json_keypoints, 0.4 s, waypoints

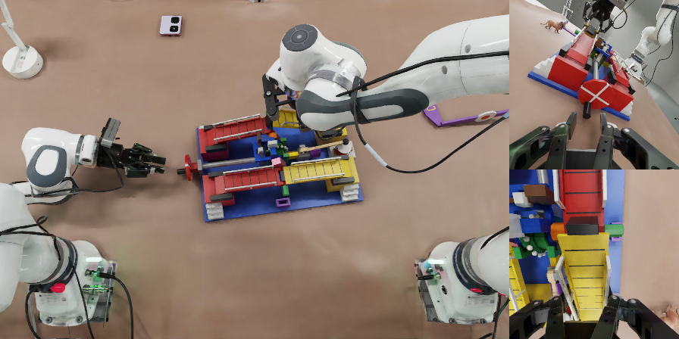R 401 -113 131, 2 -13 -99, 99 14 0, 53. L 282 302 61, -8 -93 -35, -85 -12 52, 38. Camera -94 15 1027, 35 1 -94, 1 -100 -1
{"right": {"points": [398.6, -96.9, 249.7, 365.4, -117.6, 130.6, 437.2, -107.7, 131.0]}, "left": {"points": [291.0, 414.4, 102.3, 257.2, 298.8, 75.5, 306.1, 305.7, 45.8]}}

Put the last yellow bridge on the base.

{"right": {"points": [399.1, -100.7, 250.5, 385.6, -120.8, 131.9, 417.4, -116.2, 131.9]}, "left": {"points": [290.9, 414.6, 102.1, 257.1, 298.9, 75.5, 306.0, 305.8, 45.8]}}
